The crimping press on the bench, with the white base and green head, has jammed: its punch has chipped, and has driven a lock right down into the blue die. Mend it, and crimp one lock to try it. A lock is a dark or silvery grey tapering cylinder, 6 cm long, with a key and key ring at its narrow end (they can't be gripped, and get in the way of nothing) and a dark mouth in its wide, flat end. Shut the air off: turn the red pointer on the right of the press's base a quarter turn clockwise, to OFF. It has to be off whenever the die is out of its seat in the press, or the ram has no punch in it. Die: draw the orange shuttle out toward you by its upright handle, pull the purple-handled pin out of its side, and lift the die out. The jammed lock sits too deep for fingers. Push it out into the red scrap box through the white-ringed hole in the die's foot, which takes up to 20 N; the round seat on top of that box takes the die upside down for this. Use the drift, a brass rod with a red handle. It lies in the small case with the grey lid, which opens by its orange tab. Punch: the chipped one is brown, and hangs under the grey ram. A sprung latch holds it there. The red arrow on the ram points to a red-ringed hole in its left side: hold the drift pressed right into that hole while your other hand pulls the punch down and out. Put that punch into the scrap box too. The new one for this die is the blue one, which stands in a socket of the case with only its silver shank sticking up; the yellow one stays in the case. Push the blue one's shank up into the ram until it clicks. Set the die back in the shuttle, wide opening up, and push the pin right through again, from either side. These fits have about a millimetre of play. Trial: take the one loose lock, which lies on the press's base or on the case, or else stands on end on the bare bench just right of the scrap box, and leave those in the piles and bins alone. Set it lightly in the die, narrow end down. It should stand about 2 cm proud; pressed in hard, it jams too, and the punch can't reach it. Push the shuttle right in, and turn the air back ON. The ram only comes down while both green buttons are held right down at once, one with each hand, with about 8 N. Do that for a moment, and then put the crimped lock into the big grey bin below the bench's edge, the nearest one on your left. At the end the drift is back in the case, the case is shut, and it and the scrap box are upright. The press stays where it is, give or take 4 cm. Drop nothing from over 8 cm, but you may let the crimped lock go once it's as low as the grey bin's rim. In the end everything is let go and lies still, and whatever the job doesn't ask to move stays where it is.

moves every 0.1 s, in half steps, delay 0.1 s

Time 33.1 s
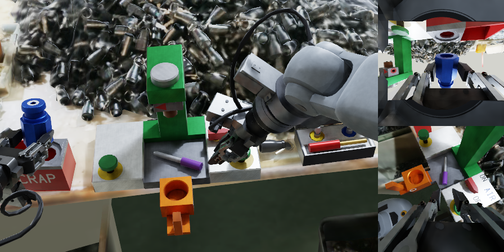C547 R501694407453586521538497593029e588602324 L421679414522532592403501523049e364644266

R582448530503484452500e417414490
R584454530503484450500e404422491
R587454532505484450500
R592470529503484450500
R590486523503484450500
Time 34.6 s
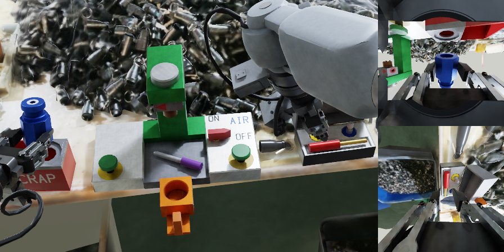C547 R550693415534592519492482598029e559588325 L421679415522532592403501523049e364644266

hold
hold
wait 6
R512522505498500500492 L500512502518498496490
R521542510498500500492 L502526502537498491490
R525548508500500500494 L500554496537498491490
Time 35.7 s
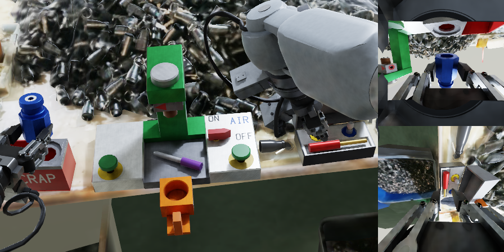C547 R552697416535592519491483598023e559590326 L421680415522516596403500523049e364646267

R521540510e527530515 L498550500535496491490
R516530506e525528512 L494534501519498494490
R504526500 L494530499
R504516504 L492504501
R507516507
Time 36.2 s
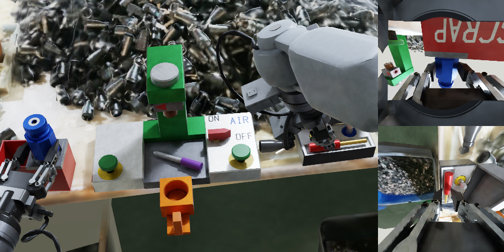C547 R555705418535592520491482598022e563596329 L421687415522500598402501522049e366653269

R506510505
R502506500
R500502498 L500506500
L500512500
R500502498498500502478 L500516500
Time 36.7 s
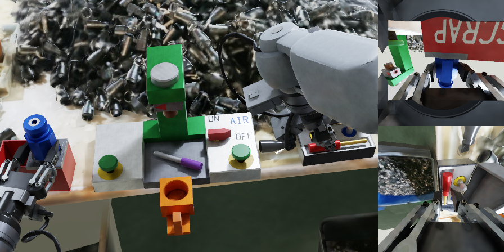C547 R556706418535592520491482598021e563597329 L421688415522500598402501522049e366653269

R500502498498500502478 L498516500e502518498
R500500498500502500483 L498510502e502516498
R500500498500502500483e510506501 L498508500
R500500500500500502483e512506501
R498502500
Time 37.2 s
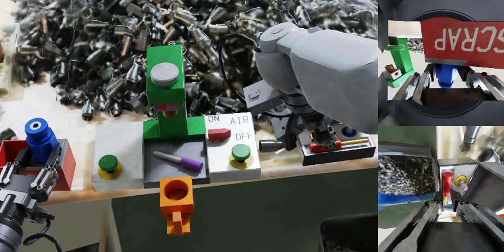C547 R556706418535592520491482598018e564597330 L421690415522500598402501522049e366655269

hold
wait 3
R498476498
R498452498
R484420494501502506490
R471406489503504510490
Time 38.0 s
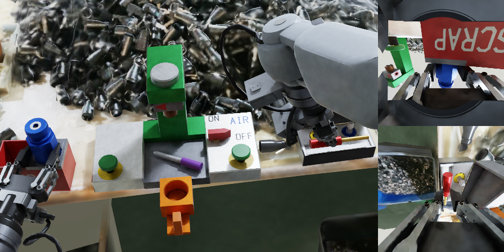C547 R556700417533592519491483598018e566595328 L421690415522500598402501522049e366655269

R432414471506506525490
R404430453507510537490e560458462
R393438444506510541490e566468460
R387438443506508543490
R389438443506508541490
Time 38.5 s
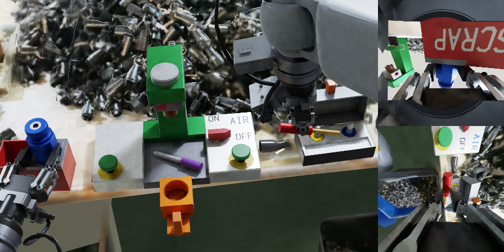C547 R533681406506597522507478597018e577584318 L421690415522500598402501522049e366655269

R391438441506510541490
R389438441506508541490e523456450
R395438444508508539490
R398444454509510537490
R392450457504510539490e518488476
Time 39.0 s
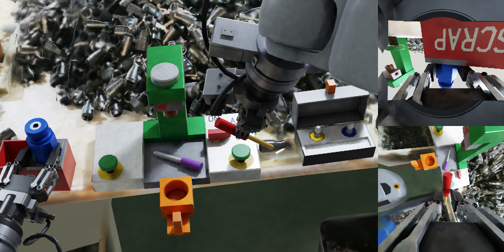C547 R504666394471591529526478594018e586578309 L421690415522500598402501522049e366655269

R382452471506508539490e511500493
R379454486508508539490
R374466498504508539490
R372474510505508537490
R375482528505508533490e452518542
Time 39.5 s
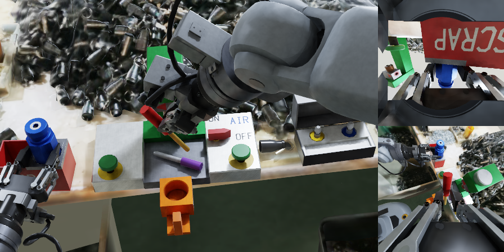C547 R473656392445574538541484590018e585581312 L421690415522500598402501522049e366655269

R376484538505506533490e439522544
R381486551505508531490
R382488553503508530490
R378488553503508530490
R380488557503510530490e436582560
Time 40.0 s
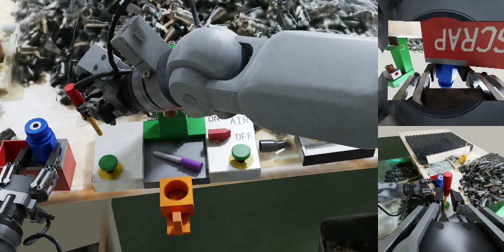C547 R441652403429554545550494586018e571591324 L421690415522500598402501522049e366655269

R382490555505508531490e436596560
R382490553505508531490
R426510535502506518490
R468528519501502508490e480556520
R497518514e503540512
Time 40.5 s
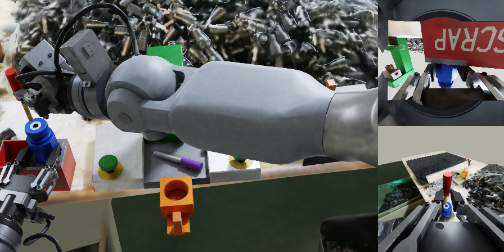C547 R419654413423539550555501584018e557606334 L421690415522500598402501522049e366655269

R500506504
R500490504
R502494504
R502494504
R500494504
R500494504
R500494504
R500494502
R500494502
hold
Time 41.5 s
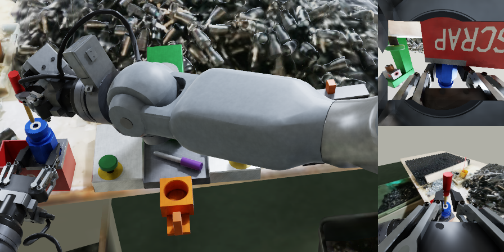C547 R419655414423538550555502583018e557611335 L421690415522500598402501522049e366655269

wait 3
R502506502498500500490
R504516500494500501490
R504514500
R504510500
hold
hold
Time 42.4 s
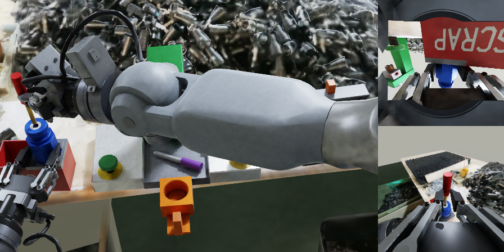C547 R419657414422539550555504583018e558612335 L421690415522500598402501522049e366655269

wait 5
R500506500
R500512500
R500516500
R500518500
R500516500e505528507
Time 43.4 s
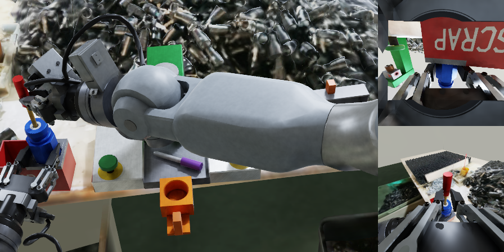C547 R419659414422539549555505583018e558613336 L421690415522500598402501522049e366655269

R498516498504500498490e505530507
R500520496
R504526496
R507538495
R507550493e509536507
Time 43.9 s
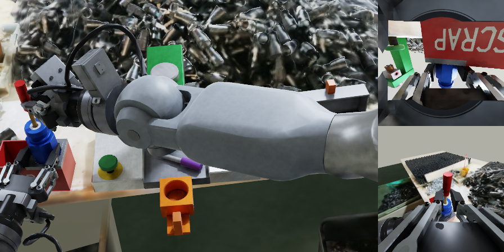C547 R419661414421536550555504583018e559618337 L421690415522500598402501522049e366655269

R507562493e507544507
R509574493495500493490
R509578493495500493490
R507572493497500494490
R507552495499500494490
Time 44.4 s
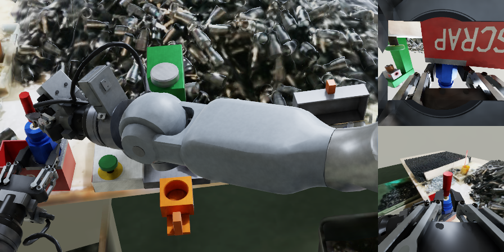C547 R420670413422536550555505583018e560624338 L421690415522500598402501522049e366655269

R504522496e502516502
R504520496e502514502
R504520496
R504520496
R504520496
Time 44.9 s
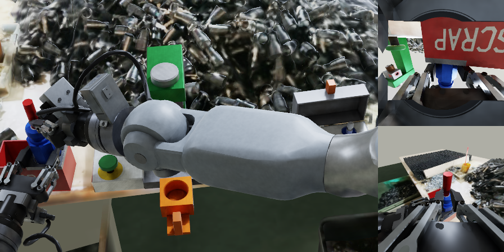C547 R420672413422537550555504583017e560626338 L421690415522500598402501522049e366655269

R504520496
R504520496
R504520496
R504520496
R504520496
R504520496
R504520496
R504520496
R504520496
R502500498
R500482502
R500454502
R498424504 L496500502
R496402504e506484497 L494500503
R496404504e506488499 L494500503
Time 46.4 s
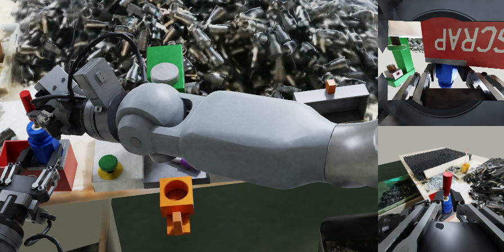C547 R420662413423540550555503583017e563622337 L422690415523500597403501523049e366655269

R534430477502502502490 L494500503
R573448451502506502490 L494500503
R591464426502506502490 L494500503
R587470410502504500490 L494500503
R593476414502504500490e608512464 L494500503
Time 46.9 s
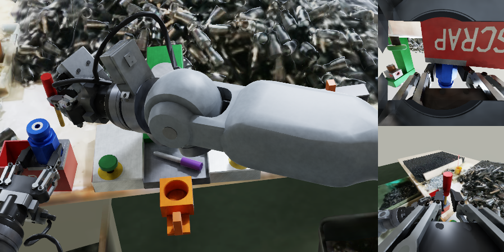C547 R439652404427540555561503579017e581620332 L422690415523500597403501523049e366655269

R598478421504504502490e606520458 L494500503
R605492436504506502490 L494484503
R608500446502506500490 L494468503
R612510461502506500490 L496454502
R615516473502506500490 L502440502e495498487
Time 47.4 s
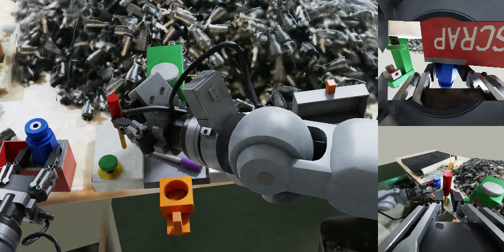C547 R469652391431539561567502575017e607624318 L421690414521504598402501521049e365654268

R616524481502506500490e590538418 L525434490499504470490e496502482
R616528485502506500490e585542412 L546440476489508443490
R602522488 L559450468486510436490
R587516492502504502490 L557446469486510436490
R561512496 L557446469486510436490
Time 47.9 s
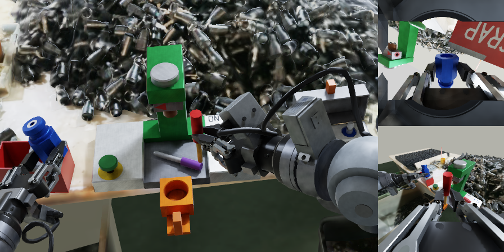C547 R497658388434538564570502571017e626631300 L429684408528508596414547521049e364654263

R541508494502502500490 L553446469486510436490
R516498496 L553448469486510436490
R502496498 L551448471486508436490
R494494497 L551450471484508436490e501516486
R494494497 L551454473482508436490e501520488
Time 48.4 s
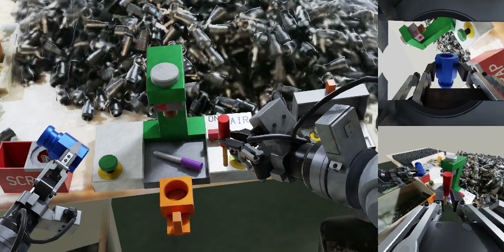C547 R503660388435538565571502570017e631632293 L441679400539508592459591510049e363655259

R496496498 L548458479482506438490
R498496500 L550460481480506440490
L554464485478506440490
L553466489476506439490
L555474495473506441490
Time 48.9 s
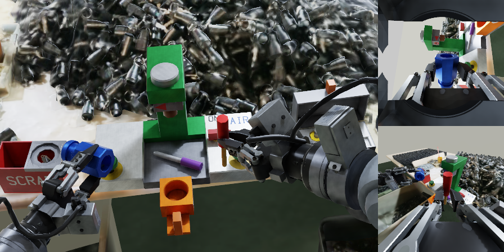C547 R502660388435538565571501570017e631632293 L453677394548507588516597484049e364660258

L552476499471506443490
L552480503469506445490
Re500486500 L552480505469506445490e520548520
Re500486500 L552484507469506445490e524554520
L547488509467506445490
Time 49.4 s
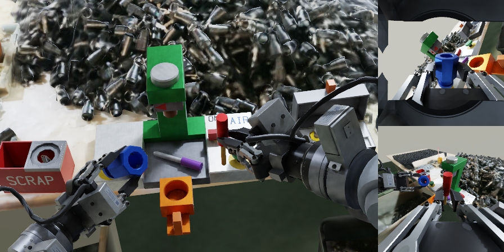C547 R502659388434537566571501570017e631631293 L466678393556508582556570456049e368667263

L545486508467506445490
L547486509467506445490
L547490509467506445490
L547490509467506445490
L529502509479504464490e529548507
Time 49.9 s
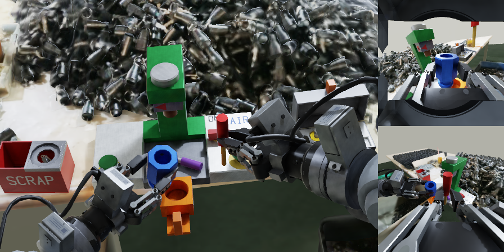C547 R502660388434538565571501570017e631630293 L482681393565503576575507435049e374679267

L513514507492502483490e522538498
L499506508497498494490
L497488506
L497478506
L500480504
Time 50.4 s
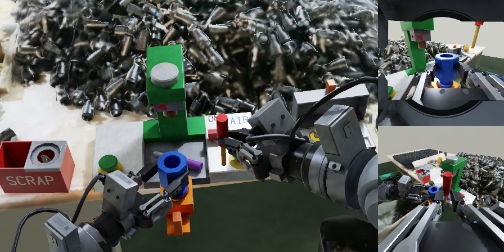C547 R502660388434538565571501570017e631630293 L483685394566502575575498434049e378684268

L499480506
L499480506
L500480504
L499480506
L499480506
L499480506
L499480506
L499480506
L500484504
L500492500
L500496500
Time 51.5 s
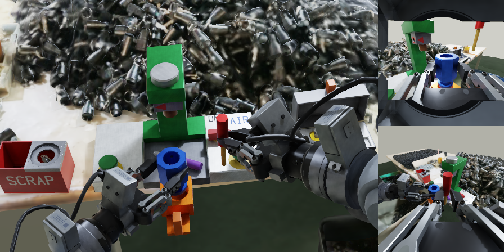C547 R502660388434538565571501570017e631630293 L483683394566501575575499434049e378684268

L500496500
hold
L500506502502500502490
L500516502502502504490
L502514502
L500504502
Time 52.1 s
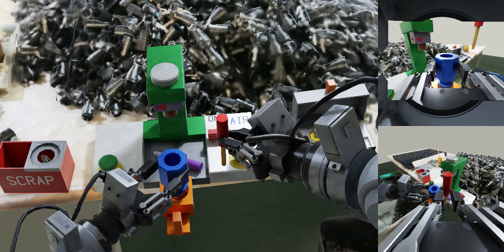C547 R502660388434538565571501570017e631630293 L483685394566502575575501434049e378685268

hold
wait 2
L500506500
L500510500
L498516500
L500520500498500500490
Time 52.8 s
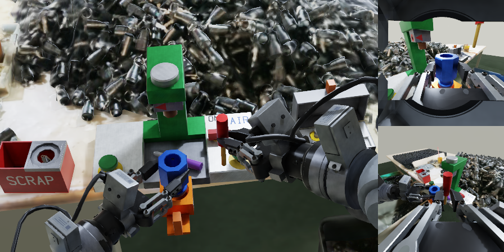C547 R502660388434538565571501570017e631630293 L483686394566502575575501434049e378685268

L500526500
L500528498
L498534500
L500534500
L500520500
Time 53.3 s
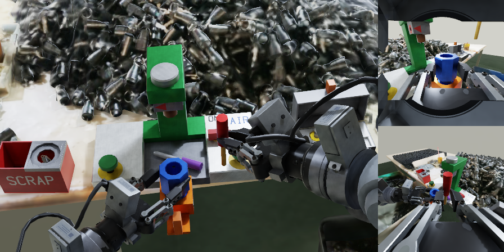C547 R502660388434538565571501570017e631630293 L483692394566502575575501434049e379686267

L500512500
L500506500
L500506500
L500506498
L500506498
L500506500
L500506500
L500506500
L500506498
L500506498
L500504498
L500504498
L500504498498500500522
L500506498498500500522
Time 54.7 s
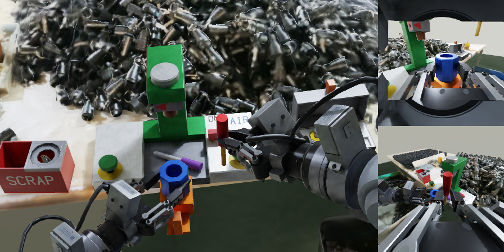C547 R502660388434538565571501570017e631630293 L483693395566502575575501434050e379687267

L500504500498500500519
L500504500498500500506
L500504500
L498504500
L498504500
L491476491
L482446480
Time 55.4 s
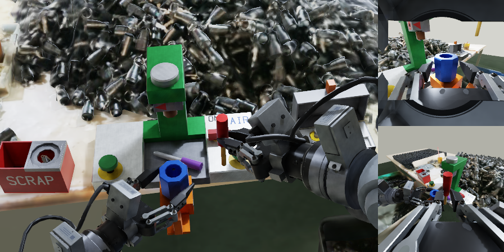C547 R502660388434538565571501570017e631630293 L483692394566503575575499434069e378685267

L482424476
L490424475500500504500
L510426475493502511491
L529418473487504515491e498480526
L541412472484506517483e508484547
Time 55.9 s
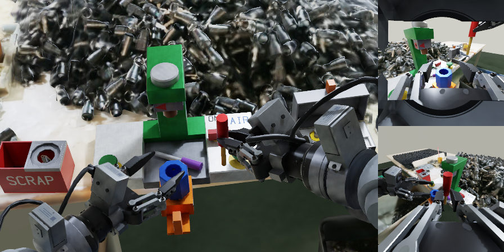C547 R502660388434538565571501570017e631630293 L482674388566513574575500434063e374677269

L547414472484506519488
L545414474486504521482
L545416474486504521488
L538426478488506517485e485364571
L528438485490504517491e479338550
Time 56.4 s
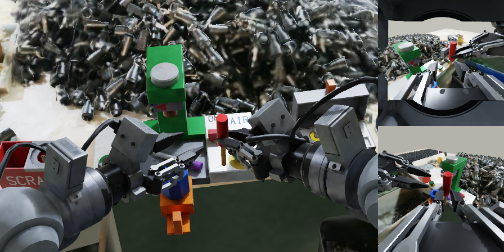C547 R502660388434538565571501570017e631630293 L494654381566535567571501429039e376665285

L510462497491500513491
L506472499495500510495
L502494500497500506500e499454506
Le498478500
L496504502
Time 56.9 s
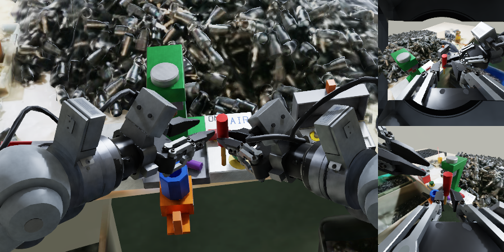C547 R502660388434538565571501570017e631630293 L496648380564542565570503429031e375644291

L496502502
L496502502
L496502502
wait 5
L517516516
L535530531498498498500
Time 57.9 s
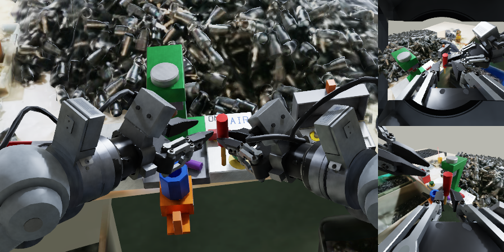C547 R502660388434538565571501570017e631630293 L496648381563542565571503429031e375643291

L535532531
L524522526e512472519
L518512524e507458513
L516510520
L511506509
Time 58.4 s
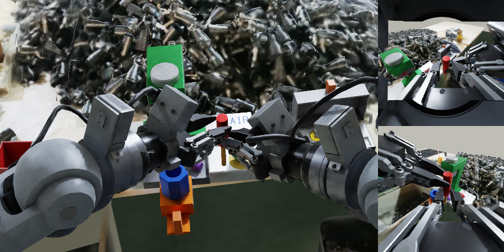C547 R502660388434538565571501570017e631630293 L504654388563542565571501430031e379640297

L506502503e502490502
L502500500500500500469e500490500
L500500500500500500469
L500500500500500500481
L502500500500500500484
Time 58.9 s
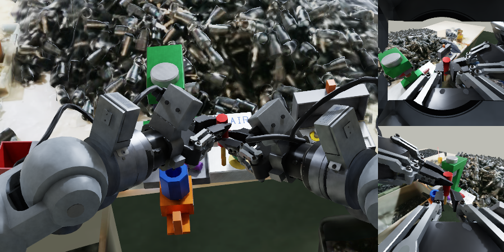C547 R502660388434538565571501570017e631630293 L504654388563542565571501430017e380639298

L502500500500500500484
L502500500500500500484
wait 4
R500500500500500500523
R500500500500500500523
R500500500500500500520
R500500500500500500506
hold
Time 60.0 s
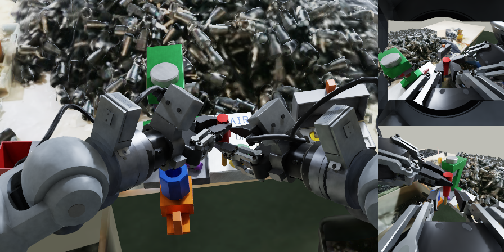C547 R502660388435538565571501570039e631630292 L504654388563542565571501430017e380639298

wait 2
R518490482
R538478463
R527496493505496509500 L478500500495494487490e480486476
R503518528511490515500 L456502500488488477490e466492457
R499550554509492513500 L427506503483480468490
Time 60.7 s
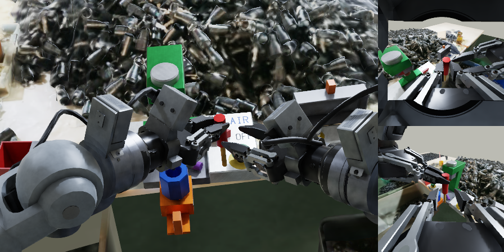C547 R505658386429531564568502574039e633632288 L500654388564540566574492433017e376639293

R496550562509492511500 L420504500478476460490
R490552559509492511500 L412508500476476458490
R494550564509494513500 L414504500478476458490
R488550561507492513500e474540546 L415510504478476458490
R486550561509492511500e469546547 L421510508478476458490
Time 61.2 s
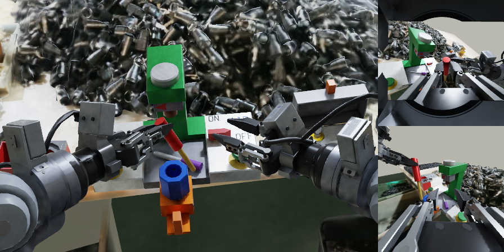C547 R501668400421515559560503580039e628638297 L478656389562529573575450456017e367644276

R476542558511494513506 L422514517476474458490e485528448
R469540553509494511506 L426514521476474458490e490526457
R459538546509492511509 L427520529476474456490
R456534544509492511506 L428522535478474456490
R477526528506496505500 L430526541478474458490
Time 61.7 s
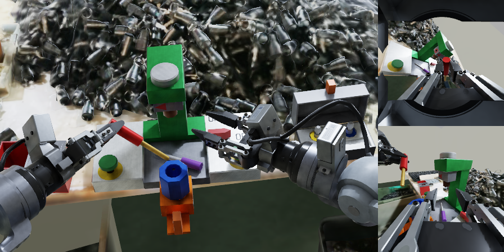C547 R490675411415500553553502585048e619647309 L460659395555522581554417487017e364649265

R501512514e492518503 L432526544476476458490
R507502507e502510496 L431526546476476458490
R504504502 L429526547478474458490e506534501
R504504502 L447528555478474460490e514548519
R502504500 L462532563478476460490
